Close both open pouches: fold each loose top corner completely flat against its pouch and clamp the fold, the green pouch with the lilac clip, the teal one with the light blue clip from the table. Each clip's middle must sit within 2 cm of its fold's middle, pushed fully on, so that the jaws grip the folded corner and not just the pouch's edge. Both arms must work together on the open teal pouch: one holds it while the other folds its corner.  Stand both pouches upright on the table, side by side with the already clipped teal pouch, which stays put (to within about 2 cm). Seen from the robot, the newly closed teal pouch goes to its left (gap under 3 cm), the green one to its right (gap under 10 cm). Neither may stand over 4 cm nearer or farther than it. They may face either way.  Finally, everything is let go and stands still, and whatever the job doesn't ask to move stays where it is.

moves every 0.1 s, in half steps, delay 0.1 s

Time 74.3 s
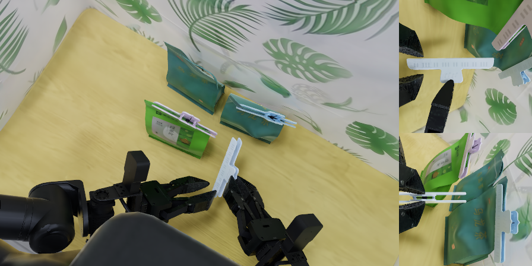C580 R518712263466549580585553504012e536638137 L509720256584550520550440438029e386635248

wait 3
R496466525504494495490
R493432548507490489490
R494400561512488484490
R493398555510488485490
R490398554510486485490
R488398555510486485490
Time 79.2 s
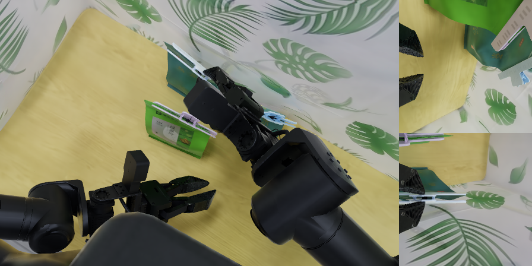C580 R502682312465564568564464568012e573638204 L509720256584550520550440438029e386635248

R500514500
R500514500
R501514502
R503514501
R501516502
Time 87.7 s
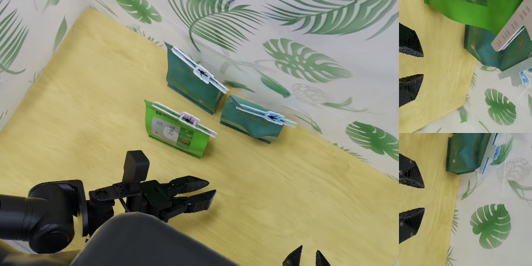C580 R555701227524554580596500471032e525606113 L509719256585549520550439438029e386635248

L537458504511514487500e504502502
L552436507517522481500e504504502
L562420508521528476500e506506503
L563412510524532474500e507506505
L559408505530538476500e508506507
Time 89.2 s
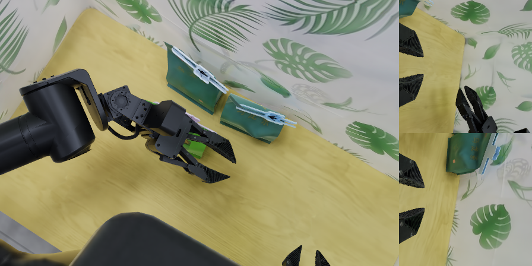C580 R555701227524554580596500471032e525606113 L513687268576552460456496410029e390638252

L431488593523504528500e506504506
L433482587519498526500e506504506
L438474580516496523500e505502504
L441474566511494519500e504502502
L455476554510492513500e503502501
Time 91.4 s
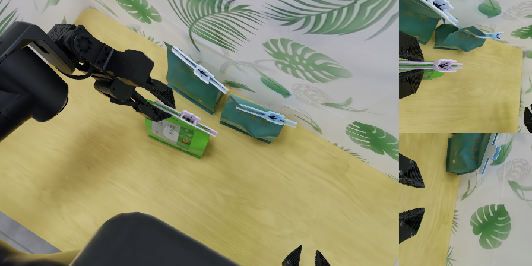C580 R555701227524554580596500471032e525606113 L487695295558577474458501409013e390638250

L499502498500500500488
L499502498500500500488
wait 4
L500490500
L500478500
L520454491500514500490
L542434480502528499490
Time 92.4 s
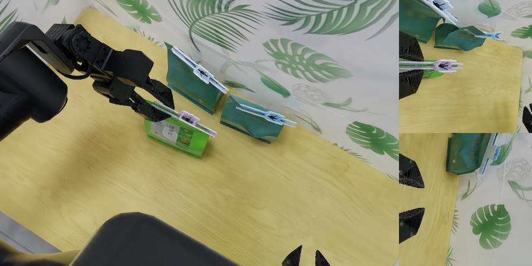C580 R555701227524554580596500471032e525606113 L486692293556578471456499410013e391638252

L560436477502526496490
L566450474502518496490
L565460469501516497490
L545470481501510497490e519500540
L545474481503508498490e520498539
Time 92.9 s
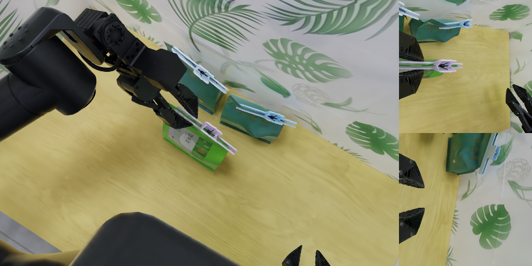C580 R555701227524554580596500471032e525606113 L500681287552577462442499418013e398640262

L550474475503510501490
L567466464501512497490
L547474477501508497490
L547478477501506497490
L556478472502506499490e543502538
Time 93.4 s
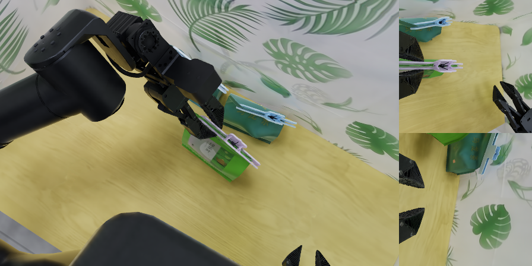C580 R555701227524554580596500471032e525606113 L511678281549578461438499421013e406642270

L569472463501508497490e554502545
L545478478502506496490
L548482479502506496490
L558484476
L571480466
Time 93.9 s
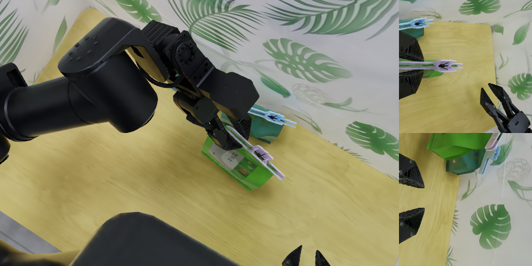C580 R555701227524554580596500471032e525606113 L524674274548577459436500423013e417643276

L545484478501504497490
L546488480e546494527
L560492479e560494528
L573488474502504499490
L547488482
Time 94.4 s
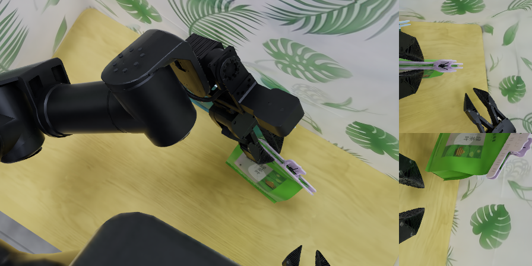C580 R555701227524554580596500471032e525606113 L538673268548577458435500424013e431644280

L549496488
L561502490500498500490
L576502484
L550498490
L548508503502496499490
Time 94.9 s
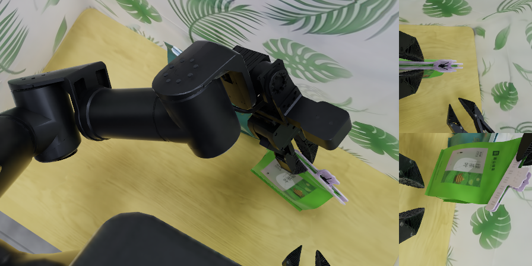C580 R555701227524554580596500471032e525606113 L551673264548577458435499424013e444644280

L559520510502492499490
L569524508502492499490
L544512505e530488508
L535520517500494500490e519490510
L535530533502490499490
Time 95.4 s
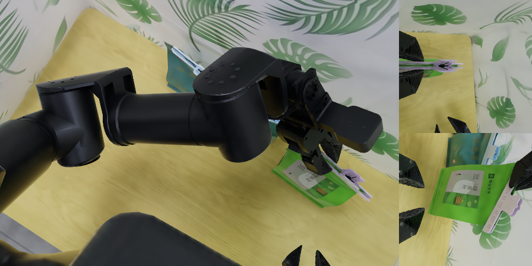C580 R555701227524554580596500471032e525606113 L564680266551577462440500420013e454644277

L538534529500488500490
L529524518499490498490
L520520514499490498490
L511520512499488498490e499498505
L509518511500490500490e497494511
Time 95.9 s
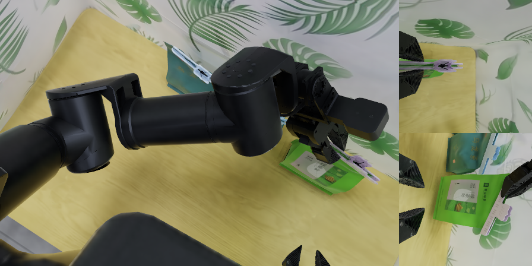C580 R555701227524554580596500471032e525606113 L570688271555577468449500414013e456644276

L505514513501494502490
L507508512500494500490
L508504507499494498490
L506506506499494498490
L506508506499494498490e497496511
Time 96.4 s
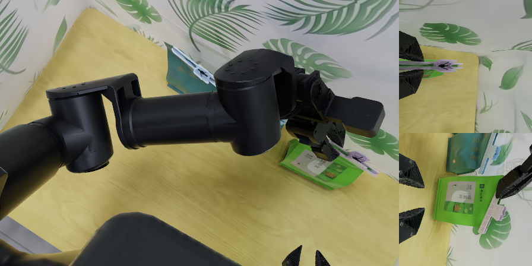C580 R555701227524554580596500471032e525606113 L571692274556578471454500411013e456644276

L507506508e497492515
L503500510
L506494506
L504494502
L504492502
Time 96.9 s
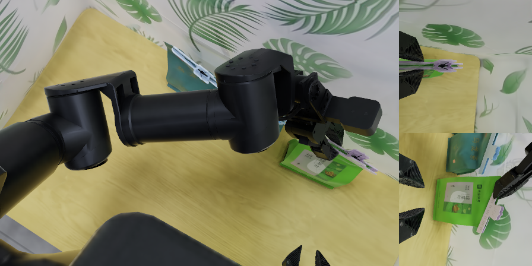C580 R555701227524554580596500471032e525606113 L571693275557577472456500410013e456644277

L504492502
L504492502
L503494501
L503496501
hold
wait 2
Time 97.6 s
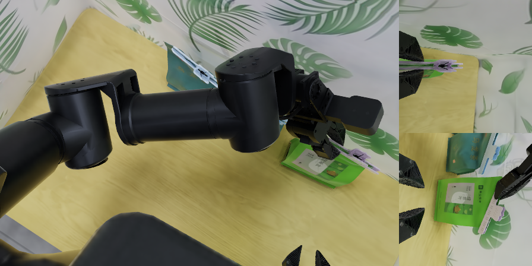C580 R555701227524554580596500471032e525606113 L572692275557577472456500410013e456643277

hold
L500506500500498500490
L500510500
L500514496
L500516496498496501490
L500510496498498501518e499496505
L498506497498498501518e499494510
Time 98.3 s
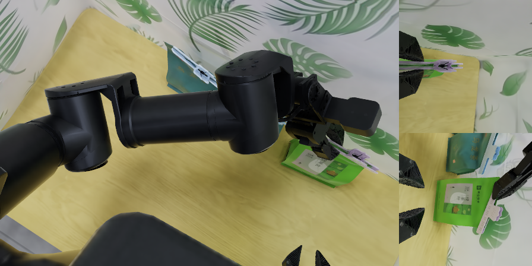C580 R555701227524554580596500471032e525606113 L572694274558577472457499410014e456644276

L498504504501500502515
L496506500501500502507
L496506500
L495506499
L496506498
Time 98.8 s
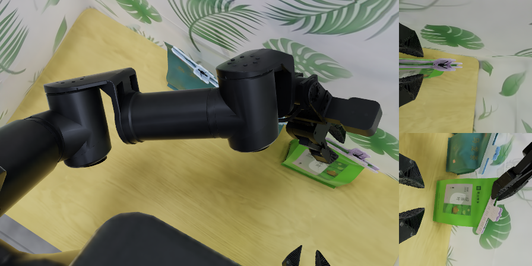C580 R555701227524554580596500471032e525606113 L572694275558577473457500409029e456643278

L497504499
hold
hold
L505488497
L510474494
L520454491
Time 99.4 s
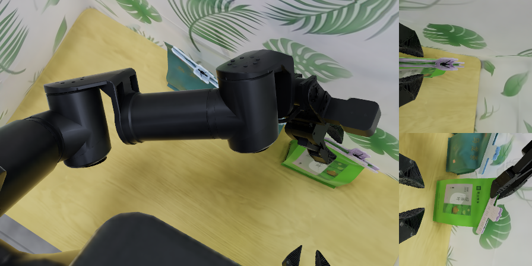C580 R555701227524554580596500471032e525606113 L572693274557578473458499409029e457643278

L523448491
L523446491
L521446492e526476524
L494454478499502498521e500486521
L466462469502502499521
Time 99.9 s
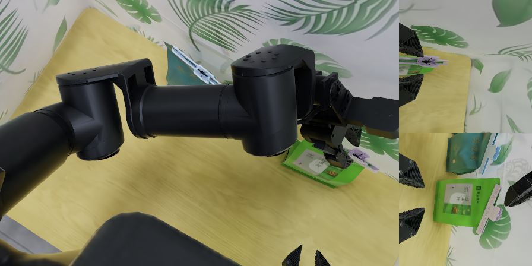C580 R555701227524554580596500471032e525606113 L575682271557577472458499409033e460640280

L464480470502500499517
L459496468500500500507
L444508468
L443512466
L442514464
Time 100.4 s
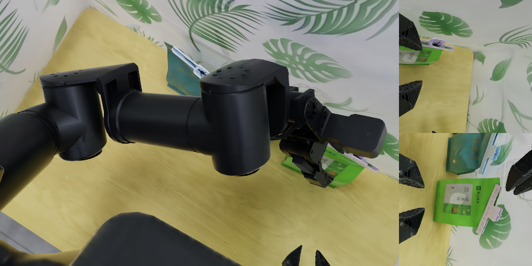C580 R555701227524554580596500471032e525606113 L563681263557578473458499409049e452643279

L441516465
L443516466
L443516466
L439516466
L442518467
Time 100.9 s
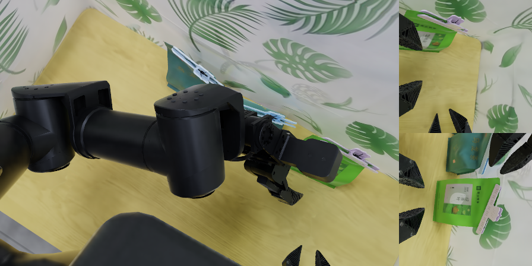C580 R555701227524554580596500471032e525606113 L549684256557577473458500409049e438647275

L441516465
L441514465
L444514468
L466508478
L474506483
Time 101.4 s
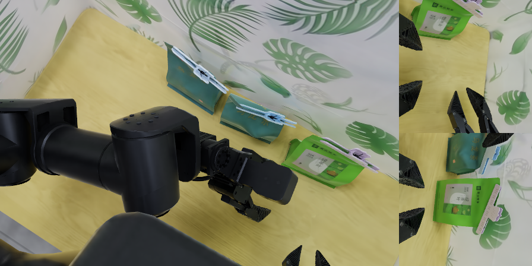C580 R555701227524554580596500471032e525606113 L536688249557578473458499409049e425648270

L475504484
L472506484
L478504485
L483502487
L487502489
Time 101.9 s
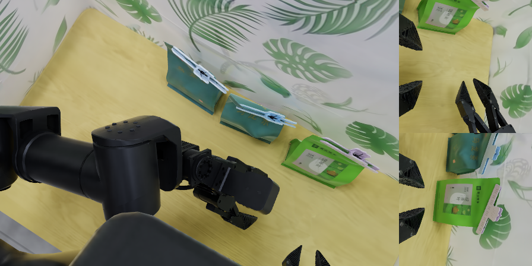C580 R555701227524554580596500471032e525606113 L530689246557578473458499409049e419647268

L488502491
L486502492
L486502492
L492500493
L496500498
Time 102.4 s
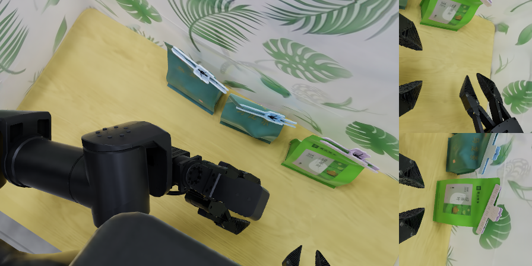C580 R555701227524554580596500471032e525606113 L527690244557578473458499409049e415647267

hold
hold
hold
hold
hold
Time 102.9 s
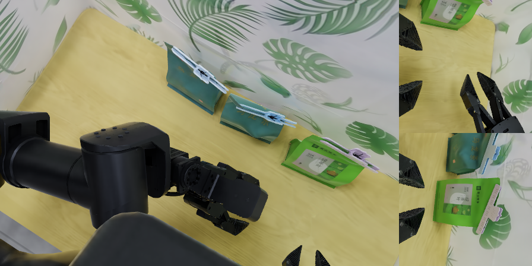C580 R555701227524554580596500471032e525606113 L527690244557578473458499409049e415647267

hold
hold
hold
hold
hold
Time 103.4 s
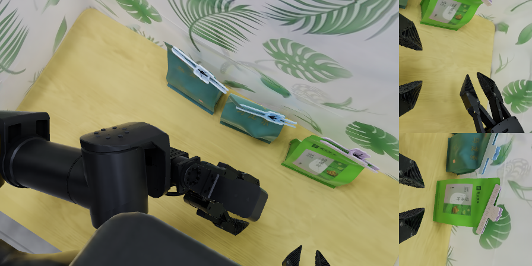C580 R555701227524554580596500471032e525606113 L527690244557577473458499409049e415647267

hold
hold
hold
hold
hold
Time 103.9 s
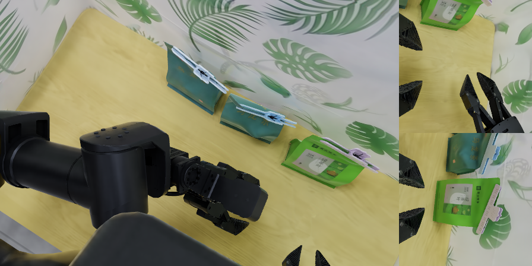C580 R555701227524554580596500471032e525606113 L527690244557577473458499409049e415647267

done
